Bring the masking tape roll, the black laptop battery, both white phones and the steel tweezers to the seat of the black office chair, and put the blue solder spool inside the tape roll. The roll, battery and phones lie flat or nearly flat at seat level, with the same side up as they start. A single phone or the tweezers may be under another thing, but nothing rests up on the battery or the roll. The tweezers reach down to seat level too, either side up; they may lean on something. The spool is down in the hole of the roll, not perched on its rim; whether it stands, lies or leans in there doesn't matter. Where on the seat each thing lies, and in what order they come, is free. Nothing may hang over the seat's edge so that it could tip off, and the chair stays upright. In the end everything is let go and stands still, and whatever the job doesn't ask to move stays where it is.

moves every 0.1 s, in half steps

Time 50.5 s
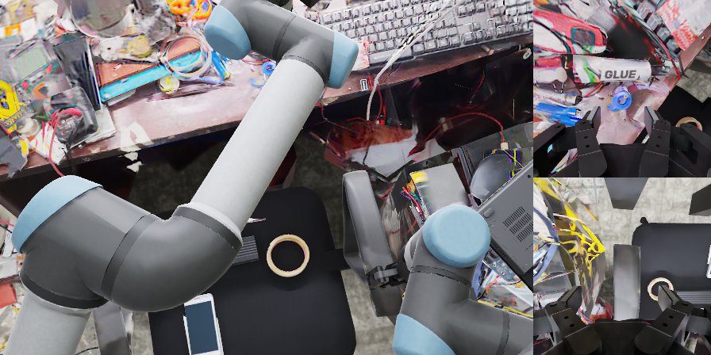C570 R556756299500600500402500479085 L499764409500600500573500431050

L497496501
L497496501
L499496502
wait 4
L500510500
L498522499
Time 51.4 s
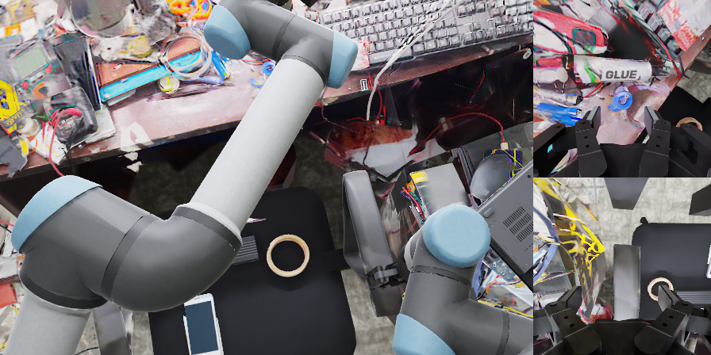C570 R556756299500600500402500479085 L499764410500600500573500431050

L498532499
L498534499
L500536500
L501538498
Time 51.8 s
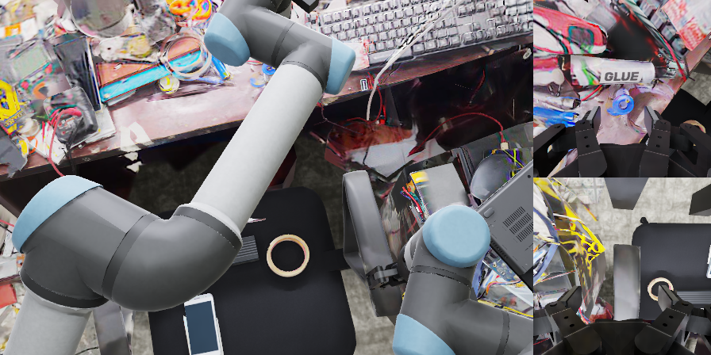C570 R556756299500600500402500479085 L499768410500600500573500431050

L499538497
L499536497
L499536497
L501536498
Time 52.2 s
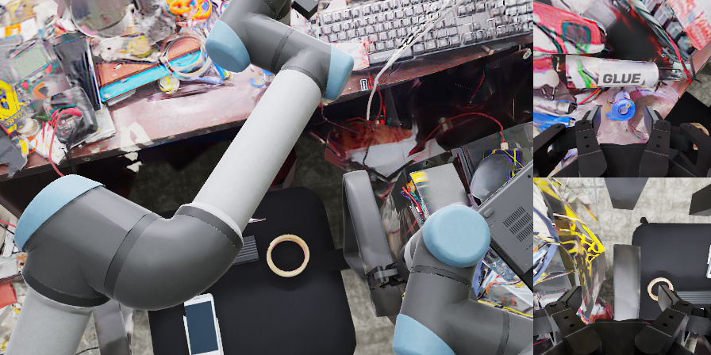C570 R556756299500600500402500479085 L499773410500600500573500431050

L499530497
L499526497
L499524497
L501524498
